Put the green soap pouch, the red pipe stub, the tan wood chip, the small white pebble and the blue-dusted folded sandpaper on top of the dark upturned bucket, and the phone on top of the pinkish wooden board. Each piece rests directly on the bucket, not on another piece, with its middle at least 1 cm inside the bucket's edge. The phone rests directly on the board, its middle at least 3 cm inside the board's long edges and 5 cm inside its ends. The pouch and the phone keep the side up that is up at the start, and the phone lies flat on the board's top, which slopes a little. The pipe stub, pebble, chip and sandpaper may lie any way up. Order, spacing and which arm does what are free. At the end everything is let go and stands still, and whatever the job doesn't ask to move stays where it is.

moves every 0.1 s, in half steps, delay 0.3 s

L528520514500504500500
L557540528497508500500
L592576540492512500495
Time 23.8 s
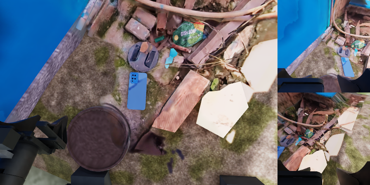C595 R584607234500570572600502498073 L432602233499565576600500501073

L609616545482512502495
L617640544477512503494
L614646541479510505500
L612640540480510506495
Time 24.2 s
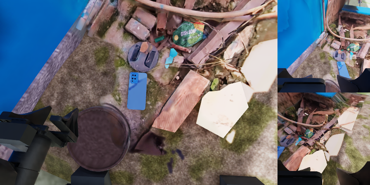C595 R584607234500570572600502498073 L446604242507560580600499492066

L612636540480510506500
L612632542482510507495
L617614552489512503500
L621600556493512502495
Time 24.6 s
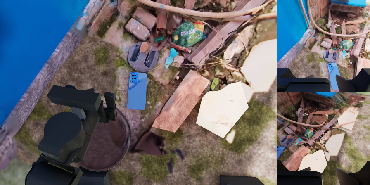C595 R584607234500570572600502498073 L465620251513564575599499483062

L621598556493514502500
L621606554492514503495
L617612552490514504500
L601620548492512503500
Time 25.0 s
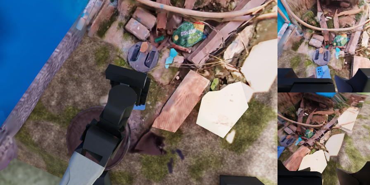C595 R584607234500570572600502498073 L485637261519568570597500474056

L585628544493510504500
L558634537493506504500
L543636533493504504500
L526620522492504503500
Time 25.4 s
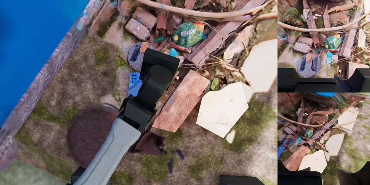C595 R584607234500570572600502498073 L504652272524570568594500466053

L516600515494504503500
L509568503494502503500
L504544499
L503532494
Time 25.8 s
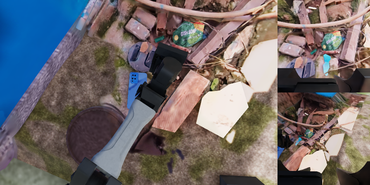C595 R584607234500570572600502498073 L511670279525571566594500465053

L501532490494502503500
L498538487492504503500
L497540486492504503500
L498536487493502504500
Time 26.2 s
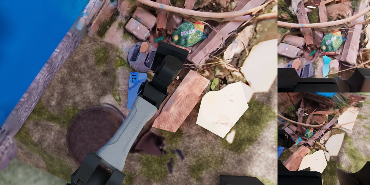C595 R584607234500570572600502498073 L512672281525570567594500465053

L497528489
L498514493
hold
hold
